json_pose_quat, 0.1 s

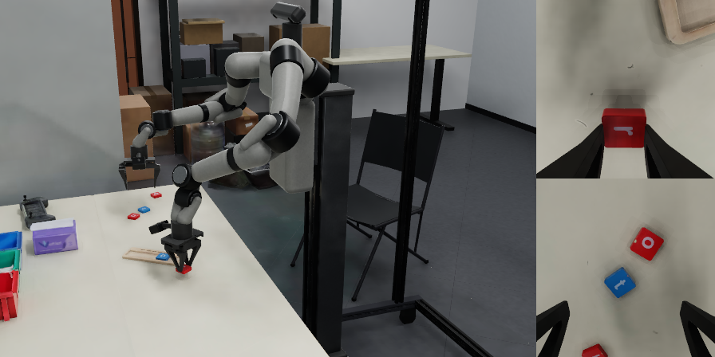R 461 -272 102, 5 14 -99, 98 -17 2, 88. L 428 216 38, 0 0 -100, -84 -54 0, 31. Base. Camera 730 1684 830, -33 -88 -34, -94 35 0
{"right": {"position": [0.461, -0.272, 0.102], "rotation": [0.039, -0.763, -0.642, -0.065], "gripper": 0.088}, "left": {"position": [0.428, 0.216, 0.038], "rotation": [0.002, 0.878, -0.478, -0.001], "gripper": 0.031}, "base": [0.000, 0.000, 0.000]}

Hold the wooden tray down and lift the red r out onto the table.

{"right": {"position": [0.448, -0.283, 0.100], "rotation": [0.044, -0.752, -0.656, -0.049], "gripper": 0.090}, "left": {"position": [0.431, 0.219, 0.040], "rotation": [-0.002, 0.915, -0.403, 0.002], "gripper": 0.000}}
